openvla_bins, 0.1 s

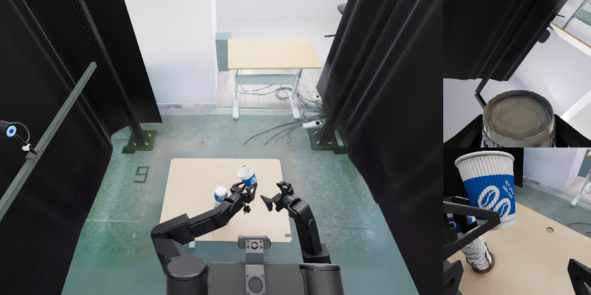R 226 202 1077, -54 -31 78, 80 -48 37, 99. L 140 176 1129, 66 -60 46, -61 -7 79, 62. Camera 1416, -2 -62 -78

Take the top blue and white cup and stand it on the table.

125 124 128 128 128 127 253 134 131 133 135 121 134 154
